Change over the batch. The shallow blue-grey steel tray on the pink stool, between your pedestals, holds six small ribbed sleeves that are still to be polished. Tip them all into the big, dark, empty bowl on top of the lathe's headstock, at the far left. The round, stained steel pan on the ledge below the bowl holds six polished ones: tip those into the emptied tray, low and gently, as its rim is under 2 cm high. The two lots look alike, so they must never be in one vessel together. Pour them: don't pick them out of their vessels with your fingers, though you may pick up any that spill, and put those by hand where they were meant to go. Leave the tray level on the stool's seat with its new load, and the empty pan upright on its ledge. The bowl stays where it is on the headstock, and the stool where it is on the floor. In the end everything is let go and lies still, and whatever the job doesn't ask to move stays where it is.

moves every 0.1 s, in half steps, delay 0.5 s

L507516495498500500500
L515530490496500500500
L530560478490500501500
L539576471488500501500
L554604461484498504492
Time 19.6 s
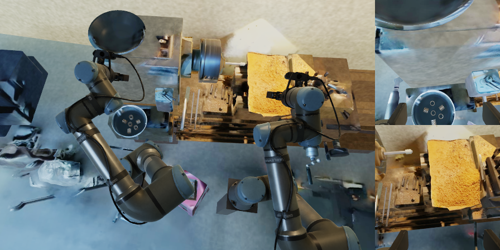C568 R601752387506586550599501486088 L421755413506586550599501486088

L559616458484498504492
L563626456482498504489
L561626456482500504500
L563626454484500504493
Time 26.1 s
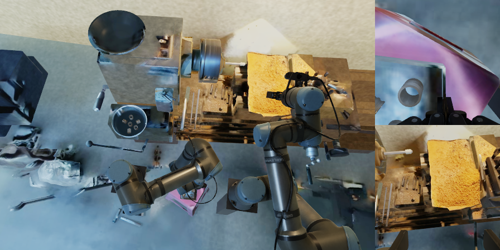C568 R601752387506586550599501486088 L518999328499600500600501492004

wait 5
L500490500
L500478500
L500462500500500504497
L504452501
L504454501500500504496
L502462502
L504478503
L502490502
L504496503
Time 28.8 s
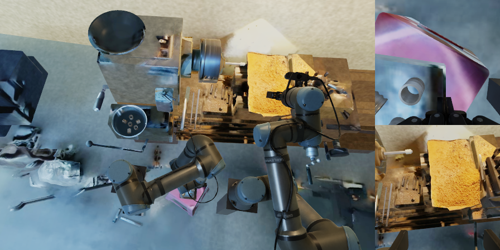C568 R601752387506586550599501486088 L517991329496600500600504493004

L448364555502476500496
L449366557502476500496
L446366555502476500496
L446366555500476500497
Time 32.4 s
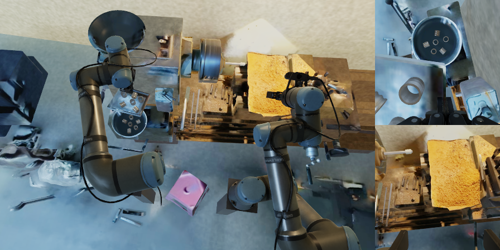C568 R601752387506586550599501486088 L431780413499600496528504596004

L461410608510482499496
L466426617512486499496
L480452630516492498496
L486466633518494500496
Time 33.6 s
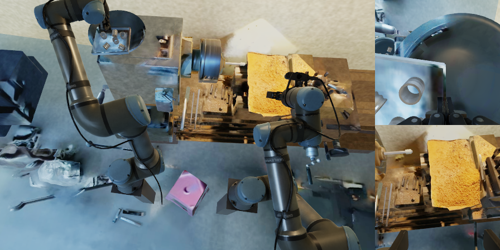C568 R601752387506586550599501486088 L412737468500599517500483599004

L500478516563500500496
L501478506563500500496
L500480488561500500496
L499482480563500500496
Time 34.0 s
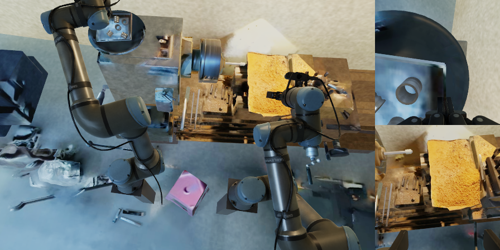C568 R601752387506586550599501486088 L412735489500587550500450587004

L500484468561500500496
L499488460559500501497
L500488450557500501497
L501490445555500501497
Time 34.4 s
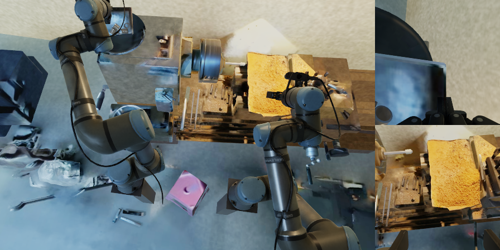C568 R601752387506586550599501486088 L412732491500565576500424565004

L501490441552500499497
L501492441548500500497
L498494440546500500497
L501494441544500500497
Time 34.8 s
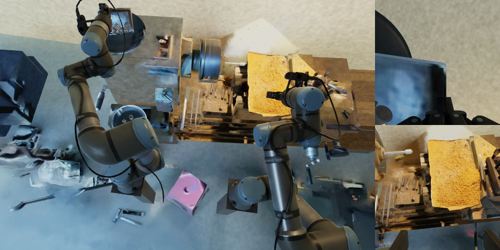C568 R601752387506586550599501486088 L412730484500528596500404528004

L499492444540500501497
L499492446538500499497
L499490448534500500497
L500490452534500500497
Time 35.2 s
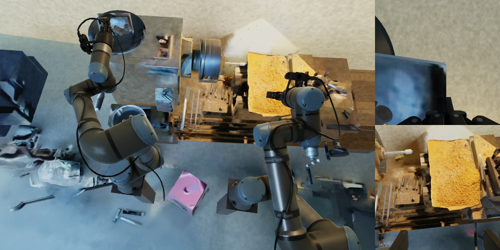C568 R601752387506586550599501486088 L412728475500500600500400500004

L498488456530500500497
L497488460530500500497
L498486466526500501497
L498486470526500501497
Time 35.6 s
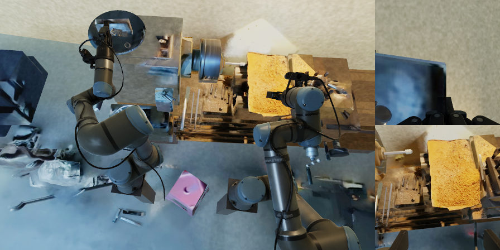C568 R601752387506586550599501486088 L412727463500471596500404471004

L499486476520500499497
L500490482516500500497
L499494492508500501497
L500498496
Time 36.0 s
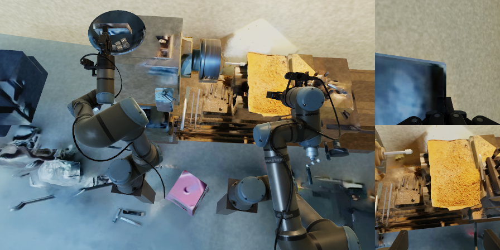C568 R601752387506586550599501486088 L412724456500454589500411454004

hold
hold
hold
hold
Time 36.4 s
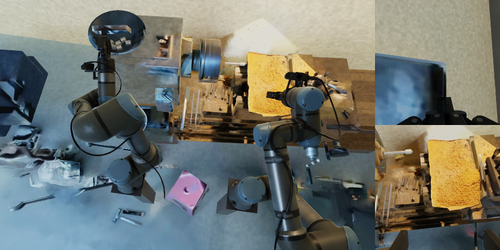C568 R601752387506586550599501486088 L412723453500445584500416445004

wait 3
L501496506494500499497
L500492512488500500497
L501486522476500499497
L501484526468500500497
L502478530456500500497
L502476530448500501497
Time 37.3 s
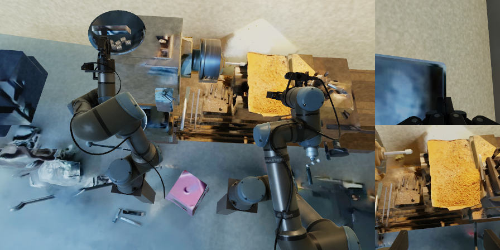C568 R601752387506586550599501486088 L412722452500445583500417445004

L503474526442502501497
L504476520440502502497
L507484505440504502497
L509488495440504504497
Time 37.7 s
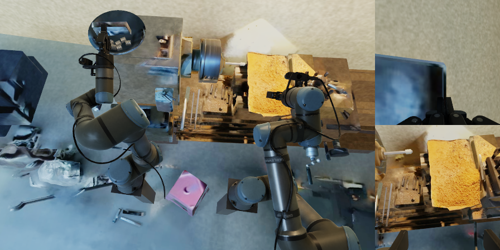C568 R601752387506586550599501486088 L412721457500459591499409459004

L517500476440510504497
L520506463440512504497
L531528440442520505497
L539542427446524507497
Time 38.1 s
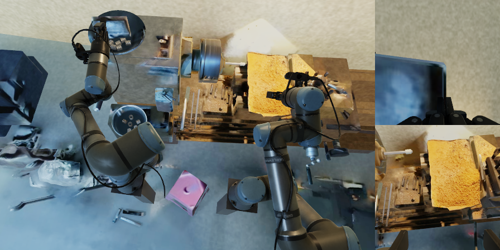C568 R601752387506586550599501486088 L412717461501495600499400495004

L551566409453532508497
L558578400457536509497
L560590398465540510497
L562594399469540512497
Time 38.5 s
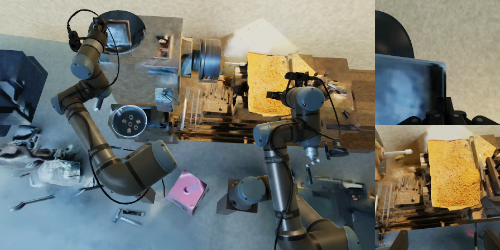C568 R601752387506586550599501486088 L415719456507538592502408538004

L561600406475540511497
L563606405477540511497
L561610412481542510497
L562612416481540512497
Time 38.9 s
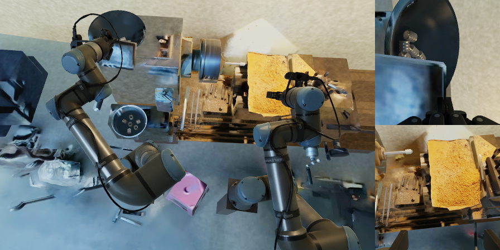C568 R601752387506586550599501486088 L425733438523563574518423561004

L563616422483540512497
L563618424484540514497
L561622428487540512497
L562622432488540514497
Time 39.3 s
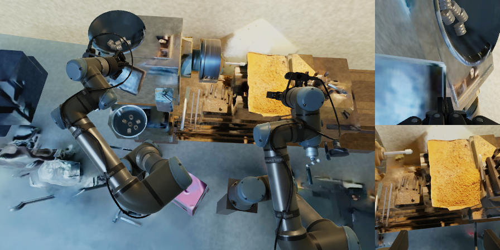C568 R601752387506586550599501486088 L435750423533574558537433564004

L560624434490540513497
L560624436490540515497
L560626436492540513497
L561626438494540513497
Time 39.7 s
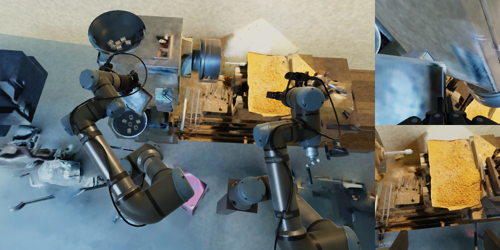C568 R601752387506586550599501486088 L446771409540582541557443559004

L559628440494540515497
L557630440494538515497
L557630442494538515497
L555630443496538515497
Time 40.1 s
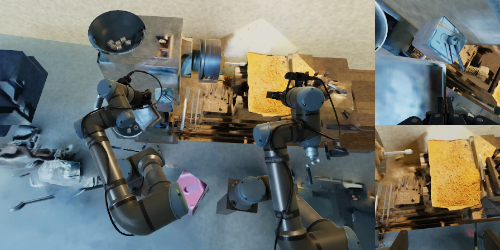C568 R601752387506586550599501486088 L457794397541588525575453546004

L555630443498540514497
L553630443498538514497
L553630443498538514497
L551632443498536514497
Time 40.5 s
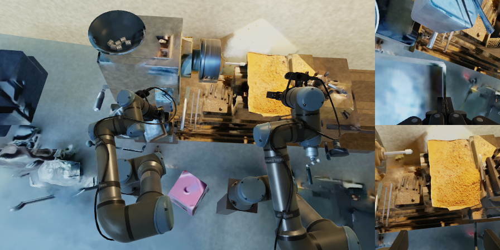C568 R601752387506586550599501486088 L467817386537592512588462527004

L549634441500536514497
L549634441502536514497
L547632442502536514497
L547632440501536512497
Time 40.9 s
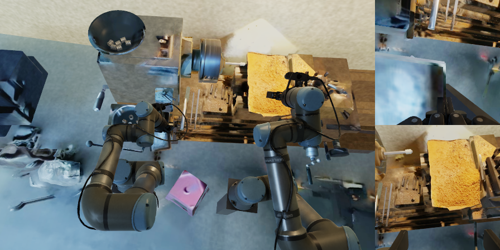C568 R601752387506586550599501486088 L478844375529596501596471503004

L543634440501536512497
L541636438503536512497
L539634439503534512497
L539634439505534509497
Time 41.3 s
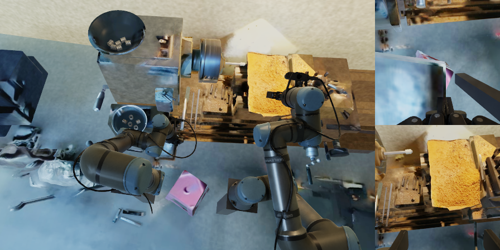C568 R601752387506586550599501486088 L486865366521598497596479483004

L536634437505534509497
L534634437505534507497
L532634435503534508497
L532634435505534507497
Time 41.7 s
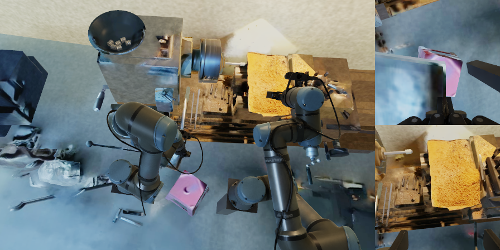C568 R601752387506586550599501486088 L494889355512599495591487461004

L528636434505534507497
L528634434505532505497
L524634434505532505497
L524634434505532505497
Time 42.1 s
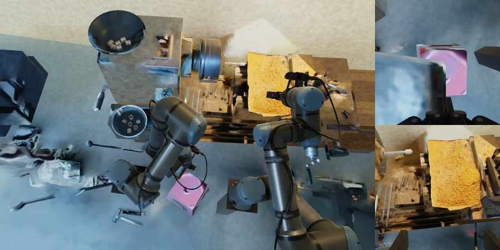C568 R601752387506586550599501486088 L501913344506600496582493443004

L520636435504532503497
L521634439504530503497
L517632445504526503497
L514628452504522503497
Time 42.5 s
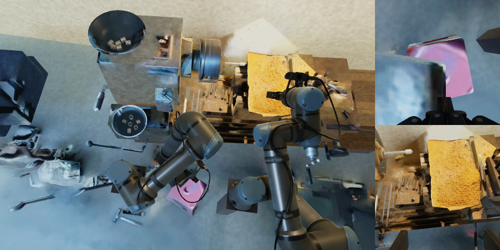C568 R601752387506586550599501486088 L506938332502600498568498427004

L507622463502516502497
L504616471502514502497
L502600486502508502497
L499588492
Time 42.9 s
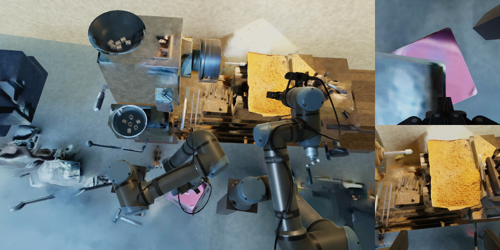C568 R601752387506586550599501486088 L511965320499600502551502414004

L498570498
L498560498
L498546498
L498538498
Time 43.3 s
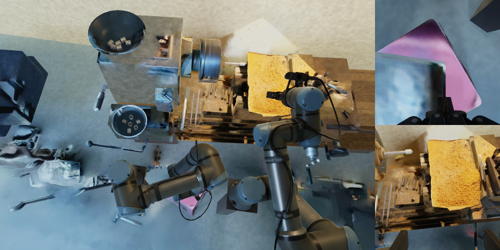C568 R601752387506586550599501486088 L512984315498600503544504410004

L498530498
L498526500
L498522500
L498520500
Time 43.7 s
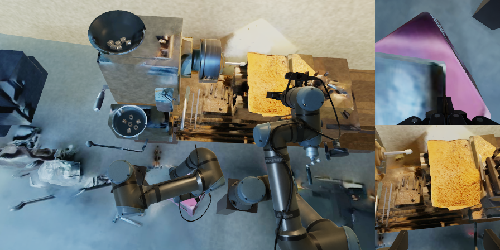C568 R601752387506586550599501486088 L513996314498600504543504410004

L498512500500500500516
L496506499498500500516
L498502498498500500516
L496502499500500500505
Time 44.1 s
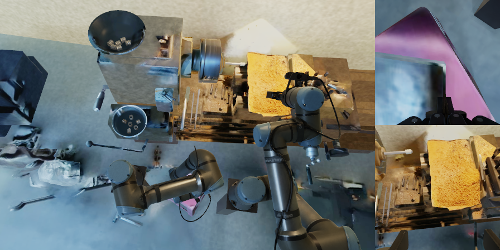C568 R601752387506586550599501486088 L512999314498600504543504410004

L498502498
hold
hold
hold
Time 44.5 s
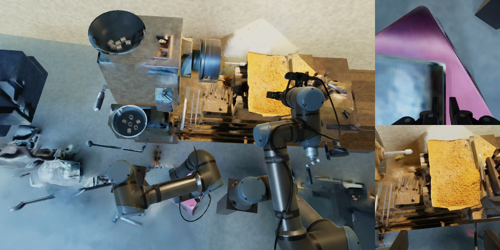C568 R601752387506586550599501486088 L513999314499600503543504410017

hold
hold
hold
hold
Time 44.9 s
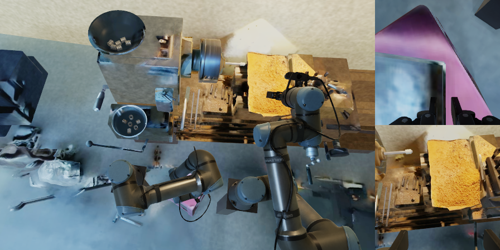C568 R601752387506586550599501486088 L512999314499600504543504410020

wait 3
L498482500
L498464500
L499424504498504500500
L499400510498506500500
L484378530494522499500
L470372548490536499500
L454376568486552500500
L451384573486558502500
L445396575486560502500
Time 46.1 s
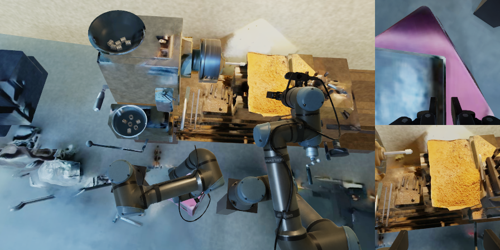C568 R601752387506586550599501486088 L511995314498600503542504409020

L445398575486560504500
L441402576486560504500
L441400576488562503500
L437400574489562505505
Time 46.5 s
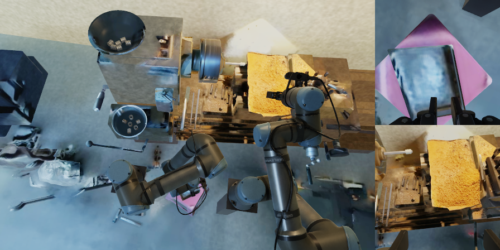C568 R601752387506586550599501486088 L505973323497600497519497402020

L437398572489562505505
L435396573489560507506
L435396573491560507500
L433394573493560507500
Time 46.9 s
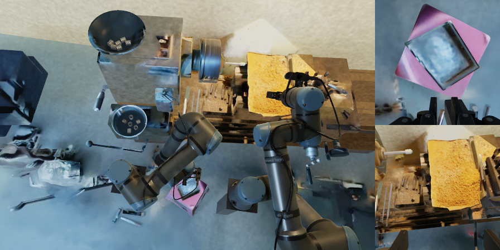C568 R601752387506586550599501486088 L494955336493599490481489402020

L432394571493562507500
L430392569493562507500
L432392569493562507500
L430390569493560509500
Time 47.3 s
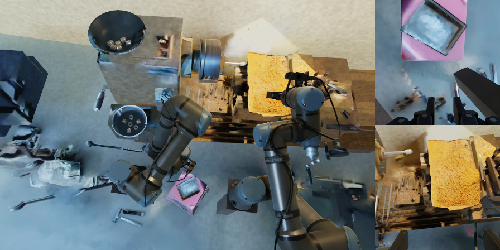C568 R601752387506586550599501486088 L483937349484598487446480418025

L432390569493560509500
L432388569495560511505
L434390569495562511505
L436388569496562513506
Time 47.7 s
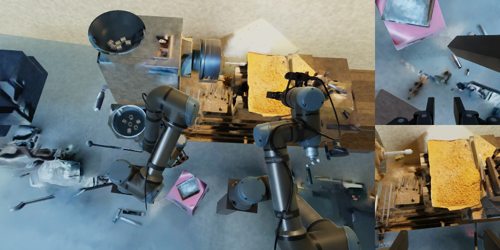C568 R601752387506586550599501486088 L470918362475596490420474446026

L436390567496562513500
L438390564498560512500
L439392562500558512500
L448406555499550510500
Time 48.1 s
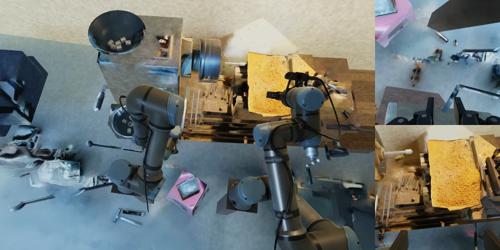C568 R601752387506586550599501486088 L458898374467594498408467481028

L455420546501542510500
L470444532501530508500
L479458523501522506500
L489480511500510502500
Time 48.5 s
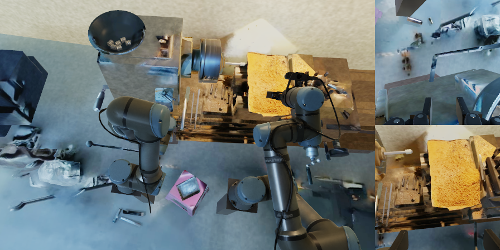C568 R601752387506586550599501486088 L446878387461591510410460518032

L495492507
hold
hold
hold
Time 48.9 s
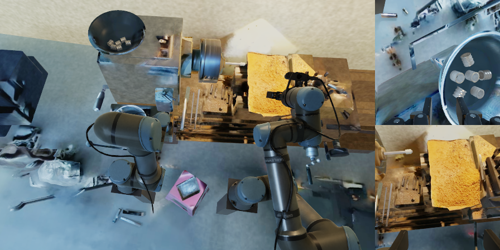C568 R601752387506586550599501486088 L439865394459589520420455539032

hold
L498512502
L496526502
L490552503
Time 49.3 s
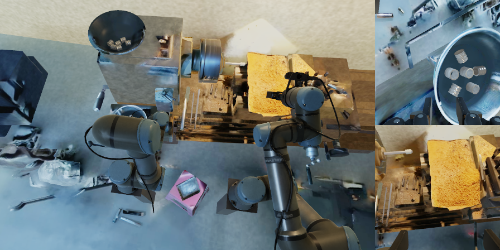C568 R601752387506586550599501486088 L438863396459589521421454542032

L486566504
L483566506
L483556506
L483544506
L485538506
L487530506
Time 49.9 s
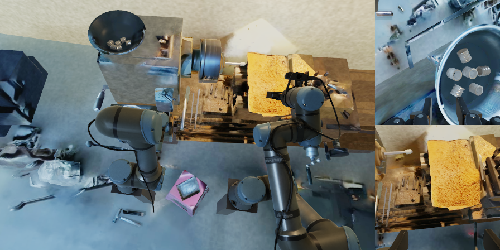C568 R601752387506586550599501486088 L437871397459589522421454541032

L489528505
L491524505
L491520505
L494510503500500500468
